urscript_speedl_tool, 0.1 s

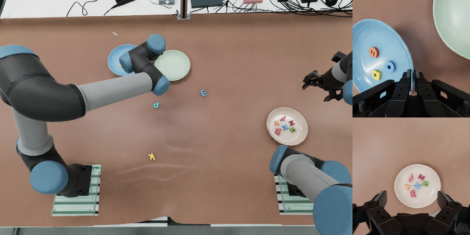R 554 791 380, 0 100 0, 82 0 -58, 85. L -196 952 619, -38 90 22, 78 43 -45, 6. Camera 1046, -2 94 33, 100 2 0

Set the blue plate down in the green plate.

speedl(in_tool([0.000, 0.000, 0.000, 0.00, 0.00, 0.00]), a=5) # right
rq_move(1) # right
speedl(in_tool([0.121, 0.187, -0.088, 0.00, 0.00, 0.00]), a=5) # left
rq_move(255) # left
